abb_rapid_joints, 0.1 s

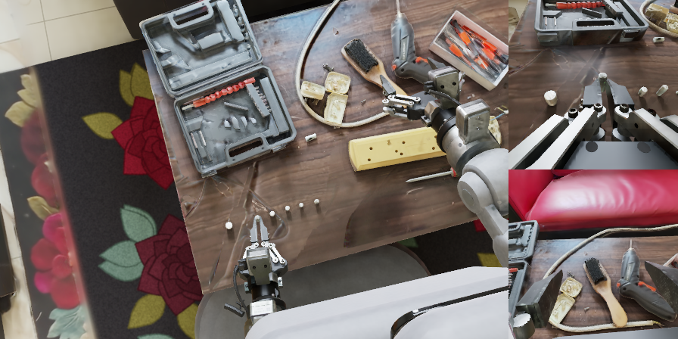R joints -90 69 25 115 19 -27 8, 419 -216 194, 80 11 -59, 14 -99 0, 88. L joints 86 -61 27 -86 -18 -26 -44, 221 92 44, 87 -11 -49, -8 -99 8, 9. Camera 150 118 1274, 14 -3 -99, -22 -98 0
T_ROB_R: MoveAbsJ [-90.3,69.4,25.1,114.6,19.5,-27.0,7.6], vmax, fine, tool0;
T_ROB_R: g_MoveTo 88.2;
T_ROB_L: MoveAbsJ [86.3,-61.1,26.9,-86.2,-18.1,-26.4,-44.3], vmax, fine, tool0;
T_ROB_L: g_MoveTo 8.6;

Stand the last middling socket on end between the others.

T_ROB_L: MoveAbsJ [84.5,-62.7,27.7,-80.0,-13.7,-29.3,-44.1], vmax, fine, tool0;
T_ROB_L: g_MoveTo 0.0;
